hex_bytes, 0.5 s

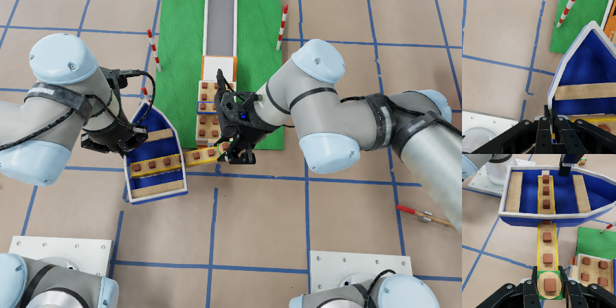R -12 693 301, -50 86 -11, -22 0 98, 32. L -217 683 294, 0 100 0, 99 0 15, 6. Camera 900, 1 92 39, 100 -1 0

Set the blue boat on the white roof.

82F7FE815800800800FFE800800800800800800FF7
